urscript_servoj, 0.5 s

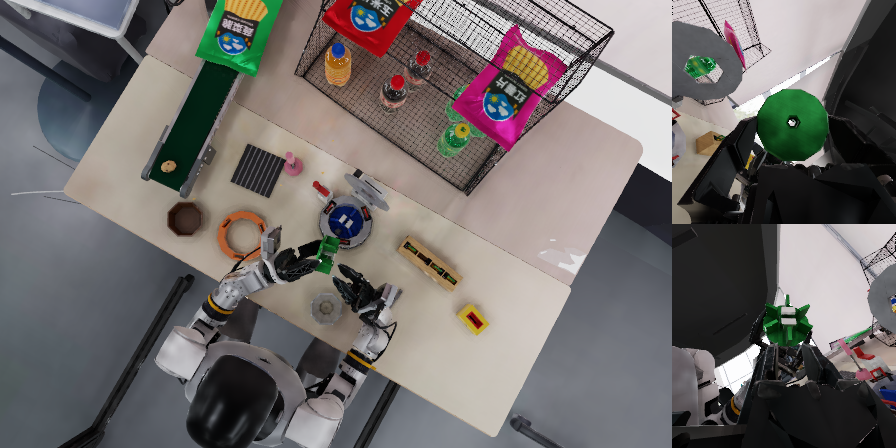R joints -14 -6 -7 9 49 22 80, 267 -48 167, 25 77 58, 88 6 -46, 25. L joints -3 5 -7 -26 -81 28 -13, 285 2 211, 68 -61 41, -54 -3 84, 77. Camera 263 -42 1268, 8 4 -100, 47 -88 0
servoj([-0.2375, -0.1125, -0.1291, 0.1606, 0.8466, 0.3819, 1.3906]) # right
rq_move(177) # right
servoj([-0.0506, 0.0832, -0.1223, -0.4481, -1.4079, 0.4819, -0.2305]) # left
rq_move(15) # left

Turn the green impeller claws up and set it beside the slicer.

servoj([-0.2813, -0.1195, -0.1134, 0.1747, 0.8485, 0.4056, 1.3887]) # right
rq_move(173) # right
rq_move(143) # left
